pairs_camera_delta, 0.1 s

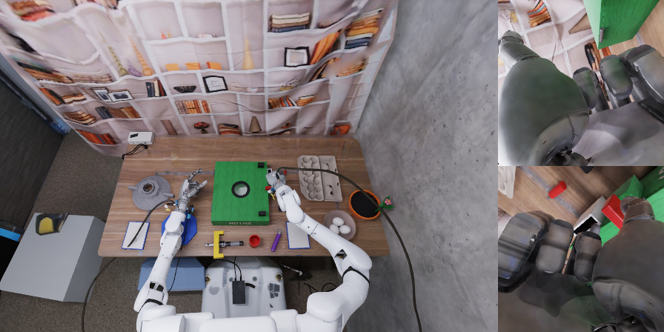R 121 107 1309, 16 42 89, 1 91 -42, 39, tips -52 -140 232, -49 -188 233, -19 -138 132, 1 -142 128, 18 -151 119. L -227 63 1294, 92 -33 18, -33 -49 81, 94, tips -91 113 220, -95 225 217, -42 139 132, -21 145 131, -2 149 119. Camera 1304, 1 -49 -87

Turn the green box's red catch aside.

R: position x=-2 y=+7 z=+10 rotation rx=-0.1 ry=-0.1 rz=-0.3 grip=-1 thumb thumb_x=+0 thumb_y=+1 thumb_z=+0 index index_x=+0 index_y=+0 index_z=+0 middle middle_x=+0 middle_y=+0 middle_z=+0
